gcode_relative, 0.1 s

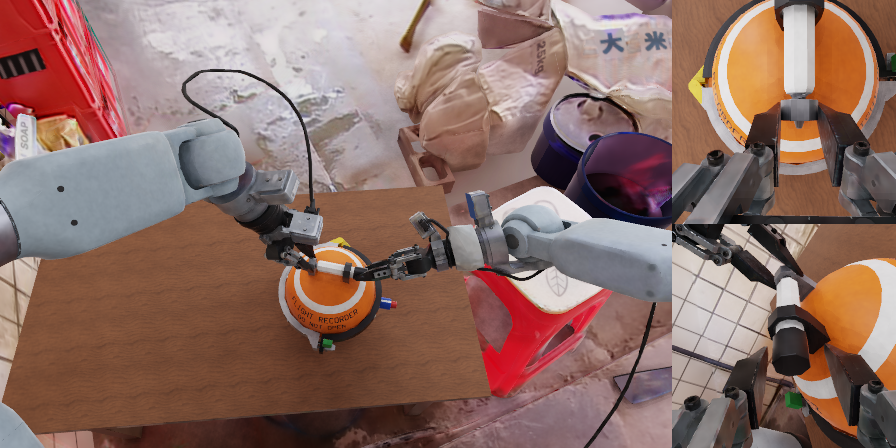R 419 -39 644, -7 96 -27, 59 -17 -79, 39. L 444 50 650, -12 -40 -91, -96 28 0, 22. Camera 103 31 1381, 50 -4 -87, -8 -100 0

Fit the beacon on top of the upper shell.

T1 G91 G1 X-0.1 Y0.4 Z0.9 A-1.1 B-4.0 C0.2 S40.2
T2 G91 G1 X0.0 Y0.0 Z0.0 A0.0 B0.0 C0.0 S0.0
